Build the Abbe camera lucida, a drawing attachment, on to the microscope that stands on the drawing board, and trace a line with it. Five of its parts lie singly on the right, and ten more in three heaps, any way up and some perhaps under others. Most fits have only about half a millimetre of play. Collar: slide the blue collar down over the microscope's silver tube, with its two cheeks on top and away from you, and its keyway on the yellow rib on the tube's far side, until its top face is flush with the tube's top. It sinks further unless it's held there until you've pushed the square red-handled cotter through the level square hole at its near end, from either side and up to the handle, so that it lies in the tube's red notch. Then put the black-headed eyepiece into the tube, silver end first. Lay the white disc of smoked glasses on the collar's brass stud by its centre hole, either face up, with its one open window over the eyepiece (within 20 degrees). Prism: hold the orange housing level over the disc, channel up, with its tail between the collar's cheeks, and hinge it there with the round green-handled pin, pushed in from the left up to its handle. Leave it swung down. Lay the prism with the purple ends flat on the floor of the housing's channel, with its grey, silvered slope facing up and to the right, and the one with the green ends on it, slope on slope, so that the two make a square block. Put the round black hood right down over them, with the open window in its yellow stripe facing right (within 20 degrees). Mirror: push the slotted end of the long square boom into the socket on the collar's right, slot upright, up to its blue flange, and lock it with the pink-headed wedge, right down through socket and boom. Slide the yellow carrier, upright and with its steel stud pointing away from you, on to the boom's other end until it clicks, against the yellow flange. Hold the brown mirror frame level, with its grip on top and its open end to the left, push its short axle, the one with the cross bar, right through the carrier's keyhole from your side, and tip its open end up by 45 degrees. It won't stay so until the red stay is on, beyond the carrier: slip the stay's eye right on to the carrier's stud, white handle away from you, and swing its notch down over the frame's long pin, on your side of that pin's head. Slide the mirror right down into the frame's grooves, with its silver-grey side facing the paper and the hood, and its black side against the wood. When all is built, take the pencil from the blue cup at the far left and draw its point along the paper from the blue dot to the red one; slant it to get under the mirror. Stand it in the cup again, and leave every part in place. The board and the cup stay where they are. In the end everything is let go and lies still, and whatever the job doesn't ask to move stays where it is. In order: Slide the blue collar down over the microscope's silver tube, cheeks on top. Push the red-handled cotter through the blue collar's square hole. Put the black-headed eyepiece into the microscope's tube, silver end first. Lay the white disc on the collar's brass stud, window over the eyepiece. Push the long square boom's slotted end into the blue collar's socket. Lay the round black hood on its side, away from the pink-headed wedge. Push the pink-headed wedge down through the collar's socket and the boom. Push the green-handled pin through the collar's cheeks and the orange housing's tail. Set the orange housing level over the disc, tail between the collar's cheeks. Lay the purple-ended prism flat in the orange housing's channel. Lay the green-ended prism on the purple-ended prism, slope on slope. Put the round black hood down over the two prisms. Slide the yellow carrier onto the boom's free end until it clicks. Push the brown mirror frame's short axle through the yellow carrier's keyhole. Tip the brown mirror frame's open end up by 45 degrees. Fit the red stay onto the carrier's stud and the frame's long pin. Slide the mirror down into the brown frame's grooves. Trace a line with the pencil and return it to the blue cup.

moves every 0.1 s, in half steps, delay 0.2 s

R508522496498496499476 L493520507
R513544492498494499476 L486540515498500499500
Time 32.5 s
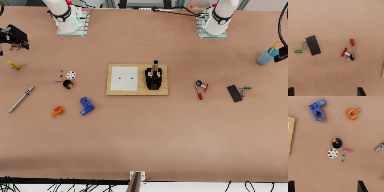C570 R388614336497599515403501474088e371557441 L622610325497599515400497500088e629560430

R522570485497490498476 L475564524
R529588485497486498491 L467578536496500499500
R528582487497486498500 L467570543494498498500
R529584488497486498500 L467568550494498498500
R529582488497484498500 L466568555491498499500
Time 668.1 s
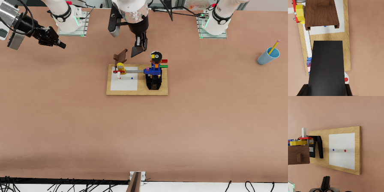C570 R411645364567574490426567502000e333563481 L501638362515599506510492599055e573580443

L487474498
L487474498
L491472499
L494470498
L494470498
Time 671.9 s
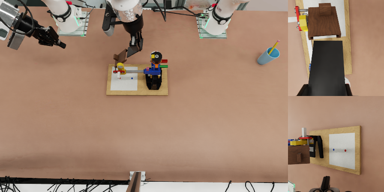C570 R411645364567573490426568502000e333563481 L497637362514599505510494599055e570583440

L498508499
L498508499
L497508498
L494510498
L492510497
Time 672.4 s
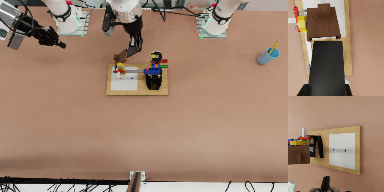C570 R411645364567573490426568502000e333563481 L496639362514599505511494599055e570583441

L491510499
L489508498
L489508498
L488506497
L488506497
L487506494
L488504492
L488504490
L487504487
L487504484
L488504482
L488504482496500499490
L485506486
L485506490491496499490
L487508494489494498490
L488510500489492498490
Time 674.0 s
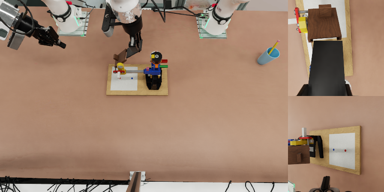C570 R411645364567573490426568502000e333563481 L496639362514599504510495599055e570583441

L492510504489490498490
L496510507489490498490
L498506506489490498490
L497506505493494500490
L499508504494496501490
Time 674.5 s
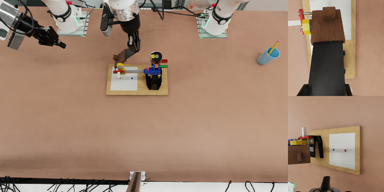C570 R411645364567573490426568502000e333563481 L494640362514599499505501600055e569583444

L501508503
L501508503
L501504503
hold
hold
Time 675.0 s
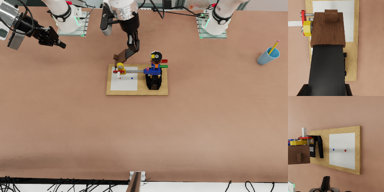C570 R411645364567573490426568502000e333563481 L493642363513599496504503600055e570582447

hold
hold
L500502500
L500504500497500501490
L499506502
L499506504498498503490
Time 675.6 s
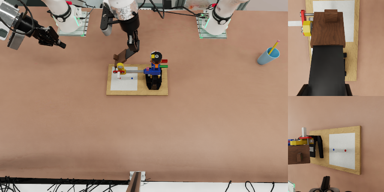C570 R411645364567573490426568502000e333563481 L493642363514599496503504600055e570581447

L499506504
L501506503
L499506502
L497506501
L496508499
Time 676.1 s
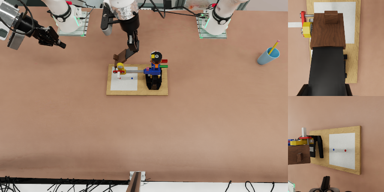C570 R411645364567573490426568502000e333563481 L493643364512599495502505600055e570580449

L493510500
L489512498
L487514498
L485518497
L483520496
L483522496
L482522495
L480524494
L480522494
L482522495
L482522495
L482522495
L482522495
L482522495
L482520495
L482520495
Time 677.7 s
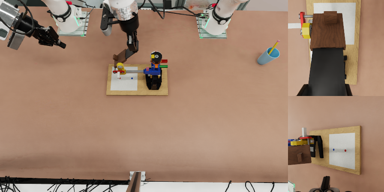C570 R411645364567573490426568502000e333563481 L492644364512599494502505600055e570580449

L482520495
L482520495
L482520495
L482520495
L482520495
L482520495
L482520495
L486518496499500502490
L488514497
L492512497498498503490
L497508501
L502504501
L507500504497498505490
L514494507497498505490
L522484510
L525480509
L523480508501498503490
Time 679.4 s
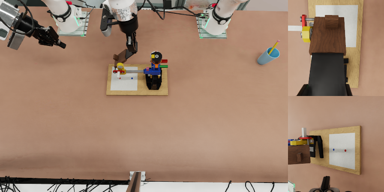C570 R411645364567573490426568502000e333563481 L491646364510599492501508600055e570580451

L520482506
L515486503
L513486502
L511488502
L508490503
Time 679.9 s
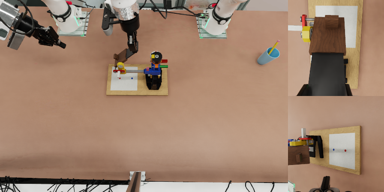C570 R411645364567573490426568502000e333563481 L491646365509599492500508600055e572578452

L506492502
L504494501
L502496501
L500498500
L498500499
L498502496
L498502496
L496502495
L496502495
L496502495
L498500496
L499500494
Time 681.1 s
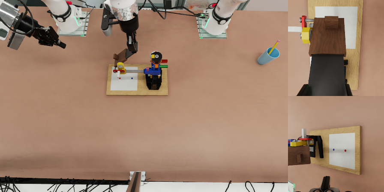C570 R411645364567573490426568502000e333563481 L491647365509599492500508600055e571579452

L499498494
L501498496
L501498496
L501498496
L499498497
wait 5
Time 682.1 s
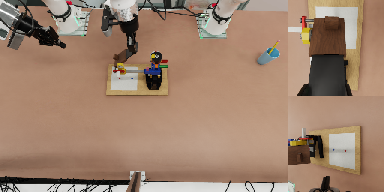C570 R411645364567573490426568502000e333563481 L491647364509599492500508600055e571579452

hold
hold
hold
hold
hold
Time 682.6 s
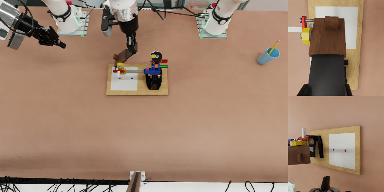C570 R411645364567573490426568502000e333563481 L490647364509599492500508600055e571579451

L497502501
L496504499
L491508499
L489510498
L488512497
L487512498
L487512498
L487512498
L488512497
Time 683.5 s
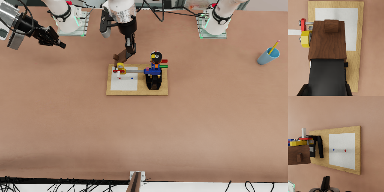C570 R411645364567573490426568502000e333563481 L489649364509599492500508600055e569581451

L488512497
L488512497
L488512497
L488514497
L489514498
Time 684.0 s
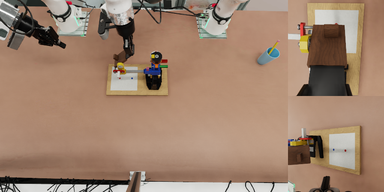C570 R411645364567573490426568502000e333563481 L487651364509599492500508600055e568583450

L489514498502502501490
L488514497
L488514497
L488514497
L488514500
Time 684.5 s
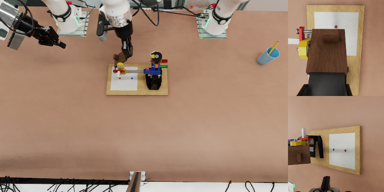C570 R411645364567573490426568502000e333563481 L485653364509599493500507600055e566585449

L488514500
L489514498
L489512498
L491512499
L491510499
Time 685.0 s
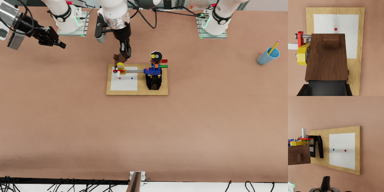C570 R411645364567573490426568502000e333563481 L482655364509599493501507600055e565587448

L496506499
L498504499
hold
hold
hold
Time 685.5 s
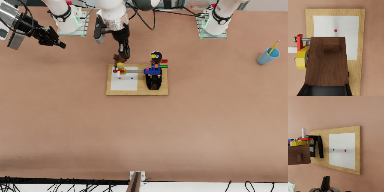C570 R411645364567573490426568502000e333563481 L481656364509599493501507600055e564588447

L500502500500500500514
L500502500500500500513
L500502500500500500513
L500500500500500500507
hold
L498494503
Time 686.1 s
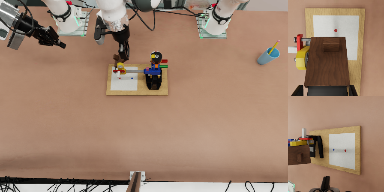C570 R411645364567573490426568502000e333563481 L481657363509599493501507600068e564588447

L498494503
L498494503
L499494502
L499494502
L501496503
L501488503
L501480503
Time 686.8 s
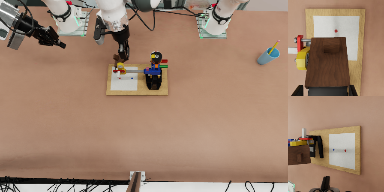C570 R411645364567573490426568502000e333563481 L481657363509599493501507600068e564588447

L504462505
L508446505
L530438498500500500472
L550438490498500499472
L579456482499500497474
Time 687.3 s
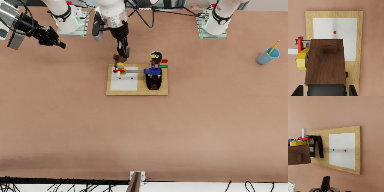C570 R411645364567573490426568502000e333563481 L480652364508599493501507600067e565587447

L600476487499502497491
L604496494
L610510500503506499500
L611516506503506499500
L615520507503506499500e570432546
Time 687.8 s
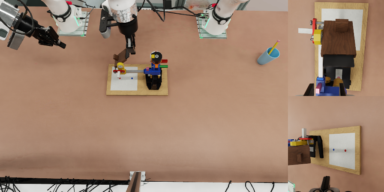C570 R411645364567573490426568502000e333563481 L491644360508599492498509600040e571580449

L590520512503508499500e555448536
L589520513503508499500
L594522514503508499500
L605522512501508498500
L584520514502508501500
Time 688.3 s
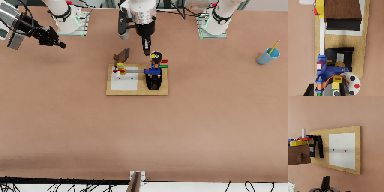C570 R411645364567573490426568502000e333563481 L507644359509599492497508600040e580571454

L585520520503508502500
L588522522505508503500
L600524523503508502500
L577526524505506503500
L573530531507502504500e628454465
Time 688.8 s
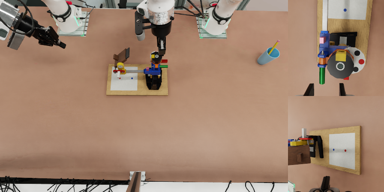C570 R411645364567573490426568502000e333563481 L523644358510599490498510599040e591564457

L564534530507500504500e601466481
L555532529507500504500
L562536529507500504500
L548536522
L561530521499496502500
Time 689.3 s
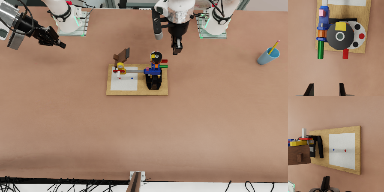C570 R411645364567573490426568502000e333563481 L537644359508599493494508600040e606557456

L577524517496490499500
L596520518492486497500
L581518515491490496500
L586518518491490496500
L591520522492488497500
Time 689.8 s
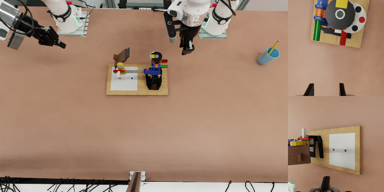C570 R411645364567573490426568502000e333563481 L548646361505600497486504599040e606557464

L602524524496484499500
L584522522496488499500
L586524523494488501500
L588524527494486501500e499514567
L598526529496484502500e503516569
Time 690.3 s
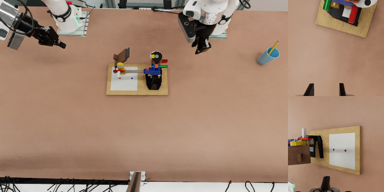C570 R411645364567573490426568502000e333563481 L563647363506600495474506596040e604559475

L579524528496488502500
L581526529496488502500
L585526532496486502500
L595526534496482502500
L578524530497488501500
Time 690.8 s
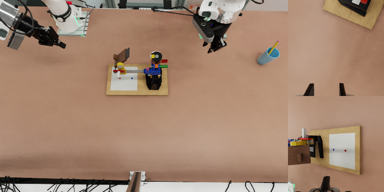C570 R411645364567573490426568502000e333563481 L577647364505600495462507592040e604561482

L580526531496488502500
L583526533496486502500
L597528535498484503500
L577526532498488503500e500516543
L580526531498488503500
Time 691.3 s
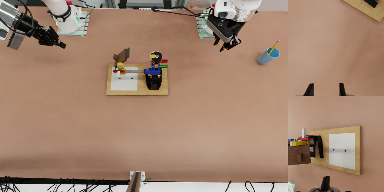C570 R411645364567573490426568502000e333563481 L591648367505600494450507586040e603563488

L583528533498486503500
L594530535496482502500
L577528532497488501500
L583528531497486501500
L589528532497486501500
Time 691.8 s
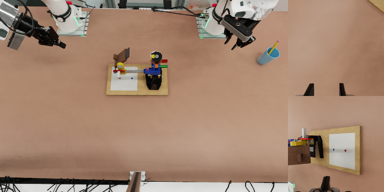C570 R411645364567573490426568502000e333563481 L605650370503600495439506579040e603564492

L602528534497482501500
L585528532497488501500
L588528534498486499500
L591530536497486498500
L602530538497482498500e491514518
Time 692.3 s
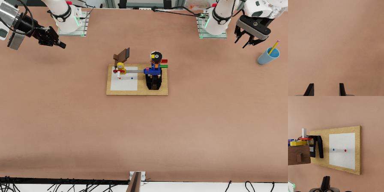C570 R411645364567573490426568502000e333563481 L618651373501600494430505571040e602566495

L585528534498488496500e493512517
L587530538499488497500
L592532539501486496500
L604534542501484496500
L585530539501488496500
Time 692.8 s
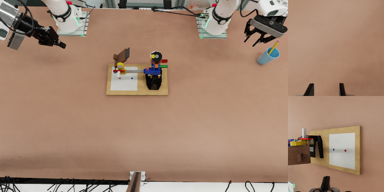C570 R411645364567573490426568502000e333563481 L632652376499600492421504561040e601567495

L585532542501488496500
L588532544501486496500
L599534546501484496500
L580532543502488497500
L580534543501488498500
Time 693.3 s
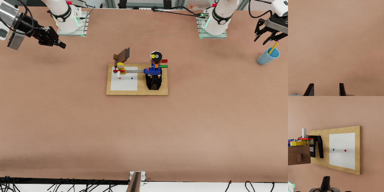C570 R411645364567573490426568502000e333563481 L646654380499600492413504550040e599566493

L581538544501488498500
L593540547503484499500
L573540541504490498500
L576542541506490499500
L579546540504488501500
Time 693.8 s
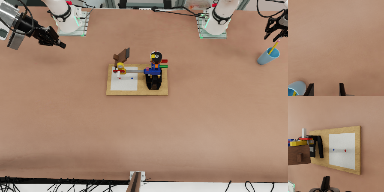C570 R411645364567573490426568502000e333563481 L661656385500599489407503537040e598566490

L590550542506486502500
L571548537506490502500
L572550540506490502500
L575550539505488503500
L586550544505486503500
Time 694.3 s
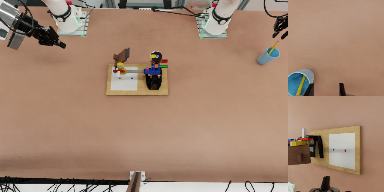C570 R411645364567573490426568502000e333563481 L675659390500599489403503525040e598564485

L566546538505490503500
L564546537506492502500
L559544534506492502500
L560540532506492502500e550478468
L556538532507494504500e551478469
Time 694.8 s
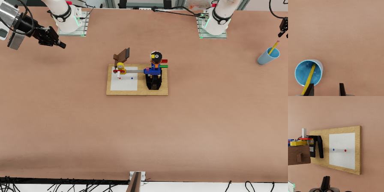C570 R411645364567573490426568502000e333563481 L687663395500599488401501513040e602561479

L541534525507496504500
L535534520508498503500
L530532517507500500500
L527530518507500500500
L523530520506500502500
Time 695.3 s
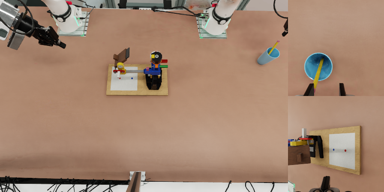C570 R411645364567573490426568502000e333563481 L695666399499599487400500506040e607558476

L523530520506500502500
L523530520506500502500
L523530520507500500500
L518528517507502500500
L512526515507502500500
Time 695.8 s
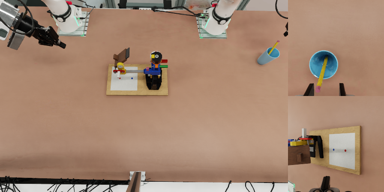C570 R411645364567573490426568502000e333563481 L699667400499599487400499503040e609557474

L508526513507504500500
L506524513507504500500
L504524512507504500500
L504524512507504500500
L503522509506504502500
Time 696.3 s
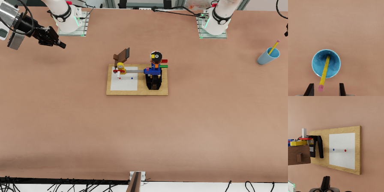C570 R411645364567573490426568502000e333563481 L700668401499599487400499502040e611557473

L501516506
L501510503
hold
L500496500
L500494500
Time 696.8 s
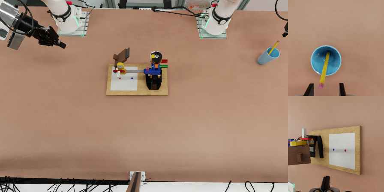C570 R411645364567573490426568502000e333563481 L701671402498600490400498503040e613556472

L500494500
L497496501
L496496502
L496498502
L496498502
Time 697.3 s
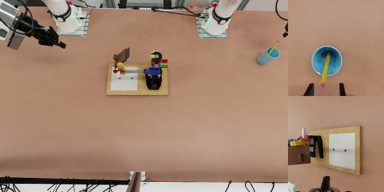C570 R411645364567573490426568502000e333563481 L701671402498600490400499503040e613556472

L496498502
L496498502
L500508507500504500500
L503518509500508500500
L509536515498514499500
L511552519500516500500
L516566520500518500500
L517574518500518500500
L514572512500514500500
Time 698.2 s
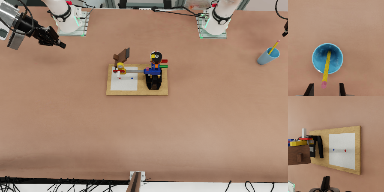C570 R411645364567573490426568502000e333563481 L702673404498599490401499510040e615556471

L510568507500512500500
L504562501500506500500
L501556496
L498554492
L497550491
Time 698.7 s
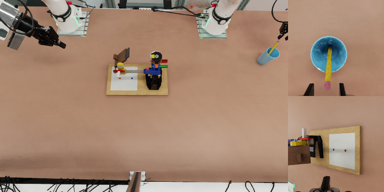C570 R411645364567573490426568502000e333563481 L705683407497599490402499519040e622554467

L495542489
L492538490
L492536487
L491534489
L491532489
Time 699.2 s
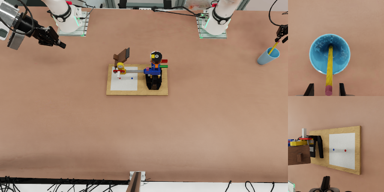C570 R411645364567573490426568502000e333563481 L706689407497600491402499519040e626554464

L489532488
L489534488
L489532488
L489526488
L491520489
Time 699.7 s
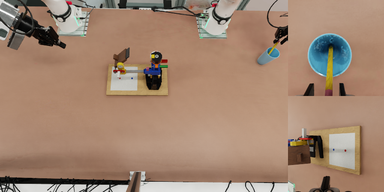C570 R411645364567573490426568502000e333563481 L706692407497600491402499519040e629554463

L491516489
L491514489
L491514489
L491514489
L493510493
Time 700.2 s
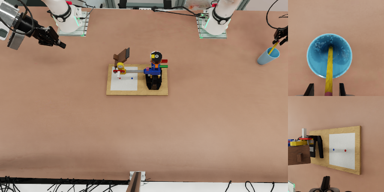C570 R411645364567573490426568502000e333563481 L706693406497600491402499519040e630554462

L497506498
hold
hold
hold
hold
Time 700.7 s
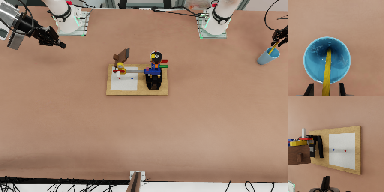C570 R411645364567573490426568502000e333563481 L704695405497599490402499519040e631554461

hold
L500498500500500500460
L500498500500500500460
L500498500500500500462
L500498500500500500480
L500498500500500500490
